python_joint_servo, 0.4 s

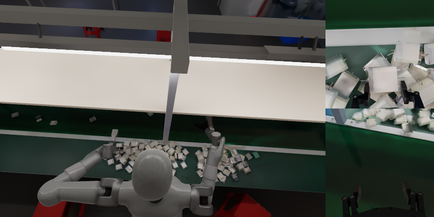R joints 15 19 12 -96 -10 53 43, 573 -313 190, 79 23 -57, 29 -96 1, 71. L joints -5 81 35 -121 -107 31 42, 351 340 88, 42 1 -91, 3 -100 1, 49. Camera -86 -28 1371, 55 3 -84, 7 -100 2
right.servo_j([0.255, 0.325, 0.217, -1.674, -0.168, 0.925, 0.755])
right.gripper.move(0.071)
left.servo_j([-0.090, 1.422, 0.612, -2.111, -1.870, 0.542, 0.737])
left.gripper.move(0.049)

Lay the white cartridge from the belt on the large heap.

left.servo_j([-0.046, 1.455, 0.635, -2.135, -1.843, 0.482, 0.716])
left.gripper.move(0.038)
